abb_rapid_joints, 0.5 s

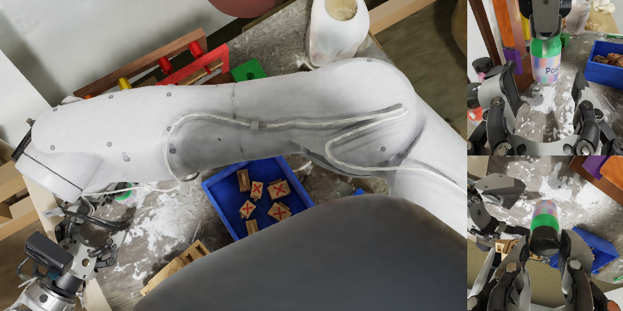R joints 2 -101 -15 -61 10 36 74, 380 118 153, 0 0 -100, 60 -80 0, 35. L joints 35 -46 32 -72 29 2 71, 360 146 98, 58 -81 7, -81 -58 0, 62. Camera 181 7 1022, 19 -8 -98, -38 -92 0
T_ROB_R: MoveAbsJ [2.1,-101.4,-14.7,-60.7,9.8,36.1,73.8], vmax, fine, tool0;
T_ROB_R: g_MoveTo 35.0;
T_ROB_L: MoveAbsJ [34.8,-45.9,32.0,-72.5,28.6,2.3,70.9], vmax, fine, tool0;
T_ROB_L: g_MoveTo 62.5;

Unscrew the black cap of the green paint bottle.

T_ROB_R: MoveAbsJ [3.3,-101.7,-16.4,-60.8,12.8,35.8,72.5], vmax, fine, tool0;
T_ROB_R: g_MoveTo 0.0;
T_ROB_L: MoveAbsJ [34.3,-49.5,28.7,-71.7,28.1,2.3,66.4], vmax, fine, tool0;
T_ROB_L: g_MoveTo 62.2;
